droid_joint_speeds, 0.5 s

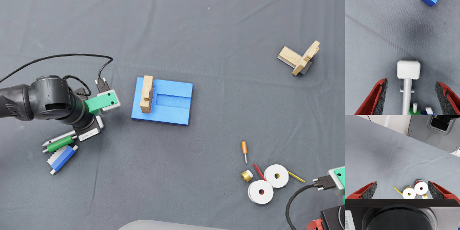R joints 39 119 -22 2 -90 78, 194 -266 194, -11 1 -99, -32 95 4, 98. L joints -19 132 -60 25 75 -13, 373 246 56, 6 -11 -99, -87 -49 0, 51. Camera 206 41 921, 22 2 -97, 9 -100 0

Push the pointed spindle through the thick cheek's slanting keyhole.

[0.00, 0.00, 0.00, 0.00, 0.00, 0.00, 0.00, 0.10, 0.05, -0.11, 0.10, -0.05, 0.04, 0.49]
